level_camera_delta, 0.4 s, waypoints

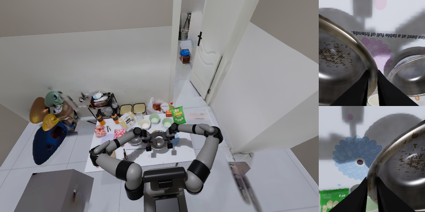R 49 1065 480, 0 99 12, -99 1 -10, 13. L -119 1069 460, 0 99 11, -100 1 -10, 13. Camera 1197, -2 78 63, 100 3 0

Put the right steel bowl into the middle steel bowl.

R343503551501501502487 L341502554502499502487
